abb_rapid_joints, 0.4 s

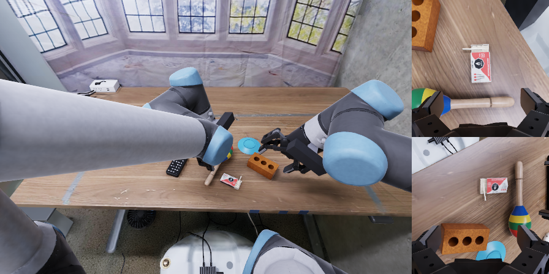R joints -212 -116 142 -115 -64 177, 350 -184 156, 22 38 -90, 44 78 44, 85. L joints -220 -81 121 -135 -110 78, 399 -23 105, -17 -29 -94, -87 49 0, 85. Camera 10 7 619, 69 1 -72, -1 -100 -2
T_ROB_R: MoveAbsJ [-212.1,-116.1,141.8,-114.6,-64.1,177.1], vmax, fine, tool0;
T_ROB_R: g_MoveTo 84.9;
T_ROB_L: MoveAbsJ [-220.5,-80.6,121.5,-134.6,-109.5,78.3], vmax, fine, tool0;
T_ROB_L: g_MoveTo 84.8;

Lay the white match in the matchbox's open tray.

Stop;
